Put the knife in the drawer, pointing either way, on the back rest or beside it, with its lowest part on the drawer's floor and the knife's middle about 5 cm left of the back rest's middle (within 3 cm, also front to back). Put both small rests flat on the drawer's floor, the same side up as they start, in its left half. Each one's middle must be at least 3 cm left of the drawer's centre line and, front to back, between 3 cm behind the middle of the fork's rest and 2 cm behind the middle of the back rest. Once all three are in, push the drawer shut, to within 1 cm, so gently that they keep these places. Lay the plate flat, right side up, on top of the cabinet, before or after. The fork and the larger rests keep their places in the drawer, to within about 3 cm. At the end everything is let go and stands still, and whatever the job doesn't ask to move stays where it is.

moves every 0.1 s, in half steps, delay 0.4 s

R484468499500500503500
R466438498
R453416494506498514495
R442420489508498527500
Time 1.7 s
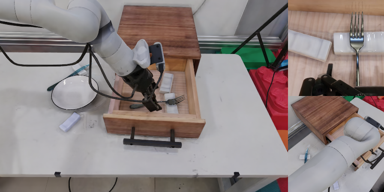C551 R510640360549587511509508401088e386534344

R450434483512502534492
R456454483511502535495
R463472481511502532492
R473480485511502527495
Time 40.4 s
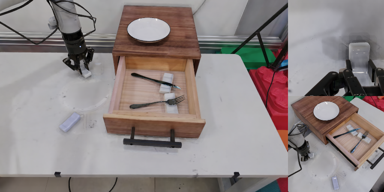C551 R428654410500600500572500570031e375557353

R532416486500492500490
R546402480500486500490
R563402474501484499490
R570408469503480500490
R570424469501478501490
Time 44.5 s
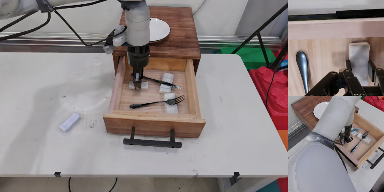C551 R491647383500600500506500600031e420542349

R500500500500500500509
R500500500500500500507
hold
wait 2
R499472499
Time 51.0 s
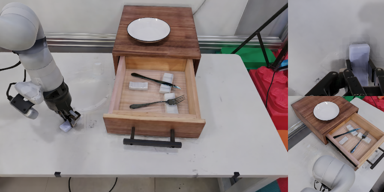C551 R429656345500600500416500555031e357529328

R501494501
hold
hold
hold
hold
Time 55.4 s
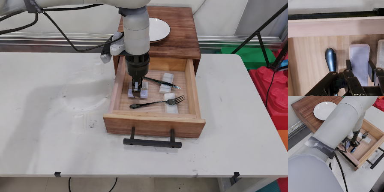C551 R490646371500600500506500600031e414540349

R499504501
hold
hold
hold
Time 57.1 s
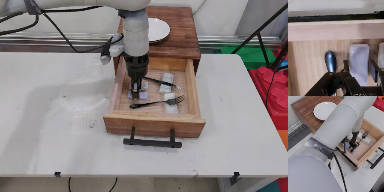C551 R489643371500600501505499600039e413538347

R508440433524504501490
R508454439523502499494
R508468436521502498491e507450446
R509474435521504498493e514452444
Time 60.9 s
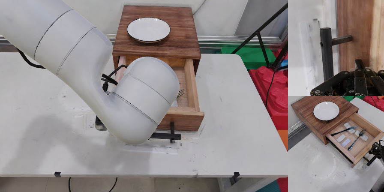C551 R498633339503587550506450586000e432506312

R502500574
R502500574
R502500574
R502500574
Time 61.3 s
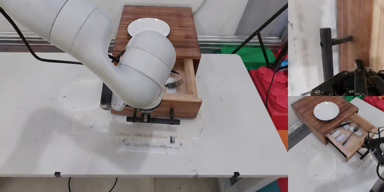C551 R499633353503586550506450586000e428510320

R502500574e484532540
R502500574e486532539
R500500574
R501500572
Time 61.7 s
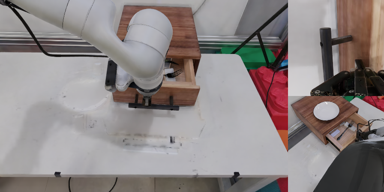C551 R500633368503586550506450586000e425515326

R501502572
R499502545
R500502538
R501500540
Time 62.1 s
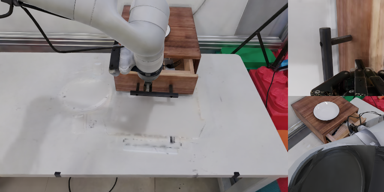C551 R500633382503587550506450586000e423520332

R501502542
R500500530
R498500523
R499502521
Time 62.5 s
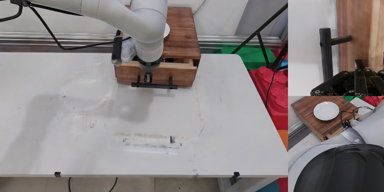C551 R501633391503587550505450586000e423523336

R499502521
R499500518
R499500516
R498500514
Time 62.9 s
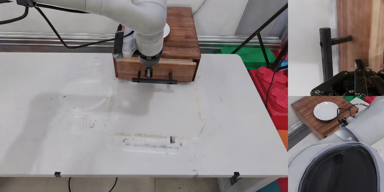C551 R501633396503586550505450586000e423526338

R498502514
R499502516
R499502510
R499500504
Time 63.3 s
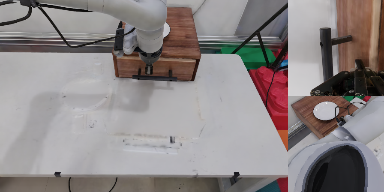C551 R501633400503586550505450586000e423527339

hold
hold
hold
R498476473500500500514
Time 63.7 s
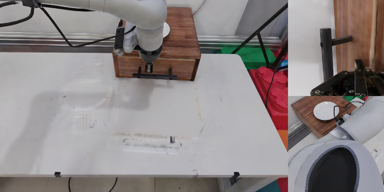C551 R501633401503586550505450586000e423527339

R495452444500500500508
R498428435500500500528
R500420442500500500522
R500450467500500500515
R502482489
hold
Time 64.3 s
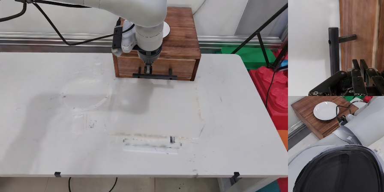C551 R500625393503587550505450587015e421523335

hold
hold
hold
hold
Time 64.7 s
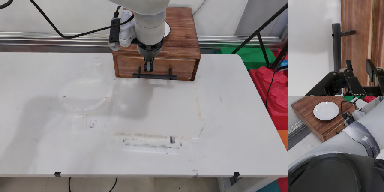C551 R500619389503587550504450587030e420518332

hold
hold
hold
hold
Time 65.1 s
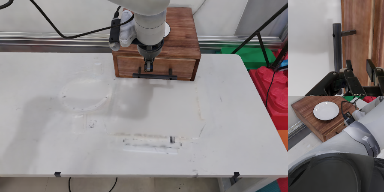C551 R500619388503587550505450587030e421518332

hold
hold
hold
hold
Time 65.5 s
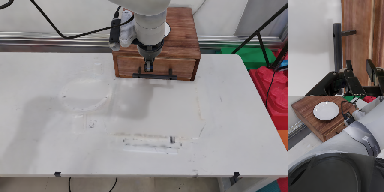C551 R500619388503587550505450587030e421518332

hold
hold
hold
hold
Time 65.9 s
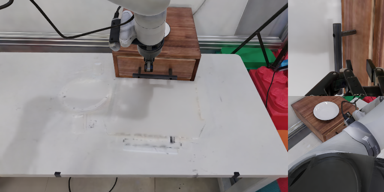C551 R500619388503587550505450587030e421518332

done
